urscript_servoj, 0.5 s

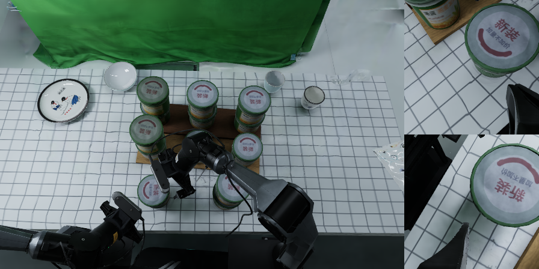R joints 49 110 -80 24 55 -85, 195 62 96, -23 38 -90, 86 51 0, 97. L joints -97 48 -20 41 58 -78, 99 152 101, 49 -29 -82, -61 -79 -9, 0. Camera 12 -29 938, 38 0 -93, 4 -100 2
servoj([0.8487, 1.9166, -1.3957, 0.4227, 0.9522, -1.4838]) # right
rq_move(4) # right
servoj([-1.7009, 0.8421, -0.3473, 0.7190, 1.0136, -1.3540]) # left
rq_move(255) # left

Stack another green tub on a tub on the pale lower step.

servoj([0.9324, 1.9915, -1.4018, 0.4461, 0.8573, -1.4443]) # right
rq_move(0) # right
servoj([-1.7179, 0.9731, -0.1990, 0.9487, 0.8347, -1.6571]) # left
